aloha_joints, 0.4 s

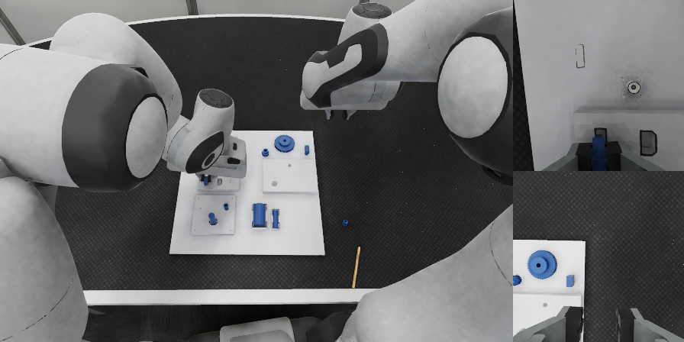R joints -3 8 0 -137 0 145 51, 501 -270 171, 0 0 -100, -15 -99 0, 25. L joints -22 26 0 -134 19 150 15, 443 83 38, -8 20 -98, -16 -97 -19, 8. Camera -11 13 809, 51 -8 -86, -14 -99 0
[-0.379, 0.452, 0.000, -2.343, 0.333, 2.624, 0.258, 0.11, -0.048, 0.136, 0.007, -2.388, -0.001, 2.524, 0.895, 0.32]

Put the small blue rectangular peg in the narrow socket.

[-0.383, 0.476, -0.002, -2.309, 0.329, 2.613, 0.255, 0.00, -0.048, 0.136, 0.007, -2.388, -0.001, 2.524, 0.895, 0.34]
